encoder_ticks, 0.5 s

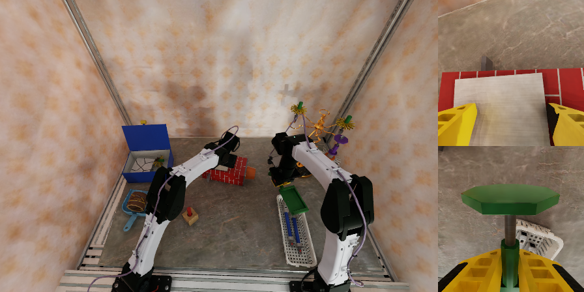R joints 14 113 99 -77 -1 -2, 358 -210 130, -2 0 -100, 29 -96 -1, 14. L joints -30 133 115 -39 -19 -13, 510 35 107, 61 0 -79, -21 -97 -15, 69. Camera -86 24 823, 69 3 -72, 4 -100 -1
2211,3331,3174,1173,2042,2020,14,1710,3561,3355,1600,1828,1904,69

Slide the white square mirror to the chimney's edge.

2211,3331,3174,1173,2042,2020,0,1762,3514,3290,1606,1859,1946,69
